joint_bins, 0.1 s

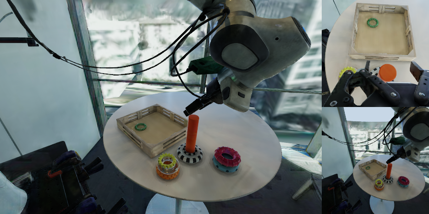R joints -15 34 -15 -91 43 96 42, 602 -134 222, -2 66 -75, 100 6 3, 80. Camera 207 -444 489, 55 69 -47, 78 -62 0

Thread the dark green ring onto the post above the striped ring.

134 128 131 124 127 132 126 234
